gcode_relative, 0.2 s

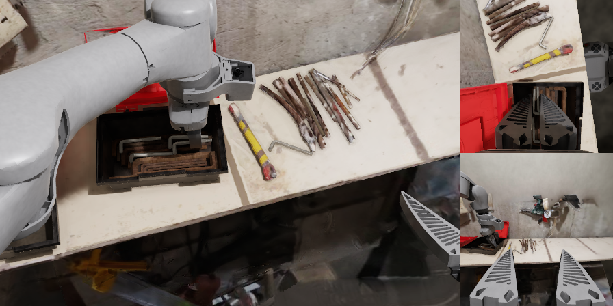R 342 -259 220, 94 1 -34, 1 -100 1, 119. L 609 44 28, 11 -1 -99, -99 10 -11, 20. Camera 64 83 874, 51 -9 -86, -18 -98 0

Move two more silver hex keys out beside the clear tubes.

T2 G91 G1 X0.6 Y0.2 Z-0.1 A0.0 B0.0 C0.2 S12.8
